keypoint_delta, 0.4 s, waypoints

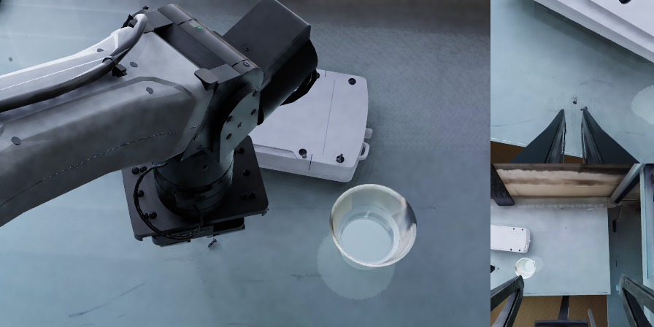R 292 411 263, 3 88 48, 100 0 -7, 98. L -24 687 252, -1 100 -2, 97 2 23, 19. Camera 719, 2 91 41, 100 -3 0

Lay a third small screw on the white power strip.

R500500500495500500504500500 L503522507501502497492500494
